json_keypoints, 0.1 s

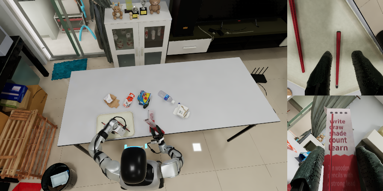R 308 -102 113, 78 38 50, -6 -74 67, 42. L 315 198 52, 10 8 -99, -81 58 -3, 27. Camera -101 -13 1185, 54 -2 -84, -3 -100 0
{"right": {"points": [215.2, -147.8, 53.3, 310.3, -78.8, 92.6, 306.4, -124.7, 133.8]}, "left": {"points": [303.7, 188.8, 171.4, 296.1, 211.3, 51.5, 334.1, 184.3, 53.0]}}

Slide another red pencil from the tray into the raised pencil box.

{"right": {"points": [215.3, -147.7, 53.5, 309.2, -94.4, 106.7, 307.9, -109.2, 120.0]}, "left": {"points": [307.4, 192.9, 149.3, 307.1, 212.7, 29.5, 337.3, 190.8, 31.6]}}
